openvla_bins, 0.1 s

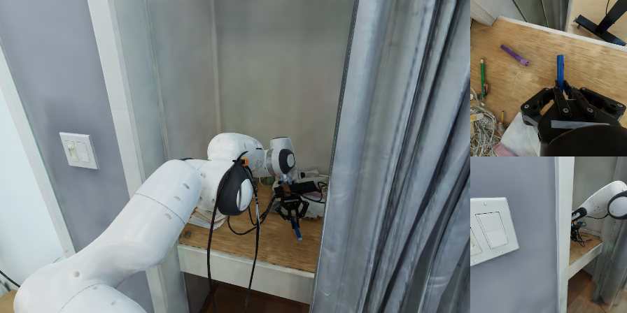R 235 267 1057, 19 97 11, -98 19 6, 17. Camera 761, -2 -91 -42

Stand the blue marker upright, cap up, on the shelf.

130 126 128 132 140 123 0
